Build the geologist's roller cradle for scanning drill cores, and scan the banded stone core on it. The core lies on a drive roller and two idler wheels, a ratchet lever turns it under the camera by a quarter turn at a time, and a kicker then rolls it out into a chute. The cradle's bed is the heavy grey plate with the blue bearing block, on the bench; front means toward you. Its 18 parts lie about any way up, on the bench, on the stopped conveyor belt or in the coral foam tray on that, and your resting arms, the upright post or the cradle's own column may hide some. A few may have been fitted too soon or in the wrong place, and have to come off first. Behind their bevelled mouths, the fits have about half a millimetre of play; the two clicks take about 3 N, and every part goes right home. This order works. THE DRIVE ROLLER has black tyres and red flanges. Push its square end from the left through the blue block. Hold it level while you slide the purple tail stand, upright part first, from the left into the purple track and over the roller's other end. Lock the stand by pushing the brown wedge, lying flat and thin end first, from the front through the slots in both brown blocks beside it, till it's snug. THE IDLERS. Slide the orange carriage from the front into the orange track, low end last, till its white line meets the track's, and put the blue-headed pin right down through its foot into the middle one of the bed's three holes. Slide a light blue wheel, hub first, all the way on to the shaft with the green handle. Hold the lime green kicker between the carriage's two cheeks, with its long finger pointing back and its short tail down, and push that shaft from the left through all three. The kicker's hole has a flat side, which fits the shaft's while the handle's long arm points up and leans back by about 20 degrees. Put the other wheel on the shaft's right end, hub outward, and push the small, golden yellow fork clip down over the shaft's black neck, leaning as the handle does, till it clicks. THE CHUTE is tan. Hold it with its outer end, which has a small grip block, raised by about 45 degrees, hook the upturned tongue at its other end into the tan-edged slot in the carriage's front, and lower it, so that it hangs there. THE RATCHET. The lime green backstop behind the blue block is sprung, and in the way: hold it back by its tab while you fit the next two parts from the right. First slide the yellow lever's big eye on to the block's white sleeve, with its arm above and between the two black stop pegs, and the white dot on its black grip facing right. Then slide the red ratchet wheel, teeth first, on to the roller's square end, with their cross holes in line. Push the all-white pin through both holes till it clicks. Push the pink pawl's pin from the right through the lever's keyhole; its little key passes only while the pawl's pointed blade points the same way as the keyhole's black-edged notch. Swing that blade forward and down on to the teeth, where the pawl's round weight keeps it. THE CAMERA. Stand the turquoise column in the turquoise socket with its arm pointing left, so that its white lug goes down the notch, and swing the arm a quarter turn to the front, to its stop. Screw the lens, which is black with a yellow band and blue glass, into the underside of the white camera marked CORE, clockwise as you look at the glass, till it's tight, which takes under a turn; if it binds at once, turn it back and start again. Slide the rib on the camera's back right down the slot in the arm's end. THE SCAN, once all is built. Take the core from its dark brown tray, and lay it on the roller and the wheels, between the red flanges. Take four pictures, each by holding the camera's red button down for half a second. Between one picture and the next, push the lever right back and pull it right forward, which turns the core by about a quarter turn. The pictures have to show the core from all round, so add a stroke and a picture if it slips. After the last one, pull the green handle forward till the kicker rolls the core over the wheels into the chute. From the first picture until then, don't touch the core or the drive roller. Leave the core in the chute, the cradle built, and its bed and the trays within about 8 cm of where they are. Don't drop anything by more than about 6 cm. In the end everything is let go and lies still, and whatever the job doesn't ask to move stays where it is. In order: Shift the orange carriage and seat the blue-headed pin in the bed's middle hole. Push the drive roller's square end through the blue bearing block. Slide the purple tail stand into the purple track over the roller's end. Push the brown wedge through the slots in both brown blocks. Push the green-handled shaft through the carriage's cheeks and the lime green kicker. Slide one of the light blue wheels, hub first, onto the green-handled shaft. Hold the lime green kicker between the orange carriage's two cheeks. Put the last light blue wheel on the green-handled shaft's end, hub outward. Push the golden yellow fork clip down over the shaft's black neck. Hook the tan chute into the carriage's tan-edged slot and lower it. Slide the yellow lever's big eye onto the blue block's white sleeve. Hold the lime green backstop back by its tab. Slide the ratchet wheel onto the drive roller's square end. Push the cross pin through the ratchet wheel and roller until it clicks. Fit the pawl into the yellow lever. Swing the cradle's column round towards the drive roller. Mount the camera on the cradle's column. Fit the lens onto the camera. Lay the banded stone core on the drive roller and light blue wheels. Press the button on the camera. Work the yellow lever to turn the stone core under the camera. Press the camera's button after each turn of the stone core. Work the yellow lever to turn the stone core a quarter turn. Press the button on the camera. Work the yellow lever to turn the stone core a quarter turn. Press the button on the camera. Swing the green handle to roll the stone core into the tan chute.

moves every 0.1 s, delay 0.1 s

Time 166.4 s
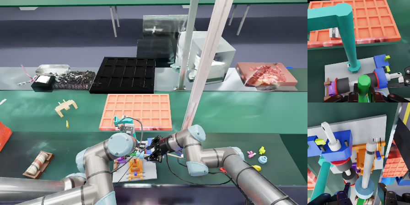C547 R492701349428570503493497400052 L475691356503589545600501492020

R522493502496503499500 L489504500498501501490
R523494502496503499500 L489504500
R522494502496503499500 L490504500498501501490
R522496503496504499480 L490504500
R523498503495504499480 L491504500498500500490
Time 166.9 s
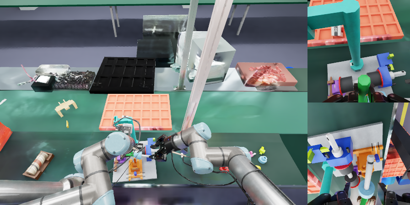C547 R498699350429571503490494401052 L472692356502590543600501491020

R523500504495505498480 L491503500
R524502504494505498490 L491503500498500500490
R524502504494505498495 L491503500
R524503504494505498500 L491503500498500501490
R524503504494505498500 L492503500
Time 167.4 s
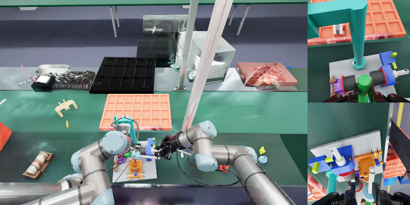C547 R505700351431572502485488402032 L469693356502591542600501491020

R523502504494505499500 L492503500
R523502504494505499500 L492503500
R523502504494505498500 L491503499
R524503504494505498500 L491502499
R524503504494505498500 L491502499
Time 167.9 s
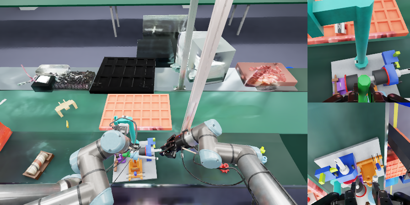C547 R512701353432574501480482404032 L467694356502591541600502491020

R524503504494505498500 L491502499
R524503504494505498500 L491502499
R524503504494506498500 L491502499499499501490
R523503504494505498500 L491502499
R523503504494506498500 L491501499
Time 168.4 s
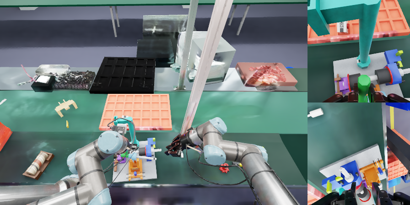C547 R520702354434575500473476407032 L465694355501591540600502492020

R524503504494506498500 L491501499
R524504504494506498500 L491501499
R524504504493506498500 L491502499
R524504504493505498500 L491502499
R524503505493505498500 L491502499
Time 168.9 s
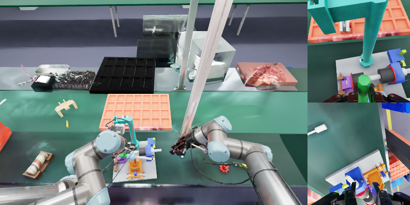C547 R527704355436577499467471410032 L462694355501592540600502492020

R524503505494505498500 L491502499500499501490
R524503504494505498500 L491502499
R524503504494506498500 L491501499
R524503504494506498500 L491501500
R524504504494506498500 L491501500
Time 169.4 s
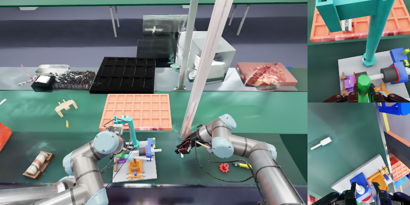C547 R534705357438578497462466414032 L460695355500592540600503493020

R524504504494506498500 L491502500
R524504504494506498500 L490502499
R524504504494506498500 L490502499
R524503505494506498500 L491502499500499501490
R523503504494506498500 L491501499
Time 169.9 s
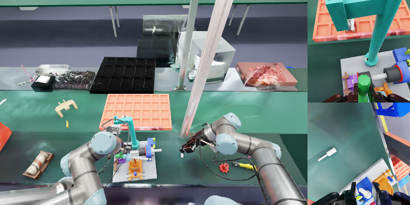C547 R540706358439579496456462418032 L458695354500592540600503493020

R524503504494506498500 L491501499
R524503504494506497500 L491501499
R524503504494506497500 L491501499
R524504505494506497500 L491501499500499500490
R524504505495506498500 L491501499
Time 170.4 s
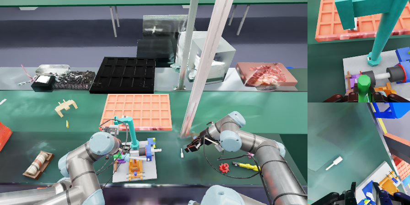C547 R548707360441581495450459424032 L456695354499592540600504494020

R524504505495506498500 L491501499
R524504504495506498500 L491502499500499501490
R524503504494506498500 L491502499
R524503504494506498500 L491502499501499501490
R524503504494506497500 L491501499
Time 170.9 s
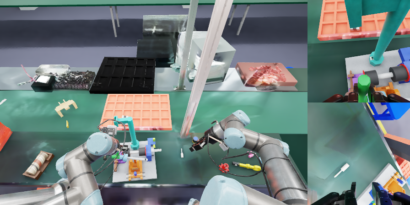C547 R555709361443582494444456429032 L453695354499591540600504495020

R524503504494506497500 L491501499
R524503504495506497500 L491501499
R524504504495506497500 L491501499500499500490
R524504504495506498500 L490501499
R524504505494506498500 L490501499500498500490
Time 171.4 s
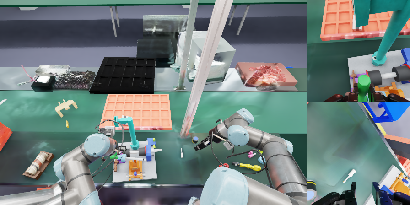C547 R562710362445583493439454436032 L451695354498591541600504495020

R524503504494506498500 L491501499
R524503505494506498500 L491501499
R524503504495506497500 L491501499
R524503504495506497500 L491501499
R524504504495506497500 L491502499500499501490
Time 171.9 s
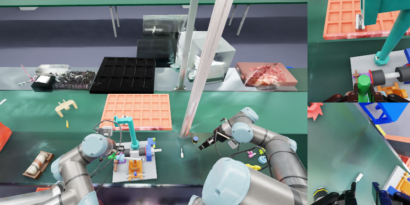C547 R569711364446584492434452442032 L449695353498591541600504497020

R524504505495506497500 L491502499
R524504505495506497500 L491502499
R524504505495506497500 L491501499
R524503504495506497500 L491501499501499501490
R524503504495506497500 L491501499
